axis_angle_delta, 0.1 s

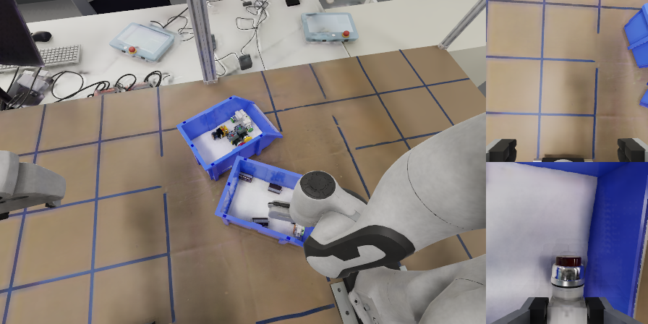R 232 -196 72, -13 -7 -99, -43 -90 12, 27. L 328 373 387, 0 -2 -100, 3 -100 2, 78. Camera 152 9 799, 40 -9 -91, -21 -98 0

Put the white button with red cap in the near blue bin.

right position: 0.0 0.0 0.0; gripper: 4.2
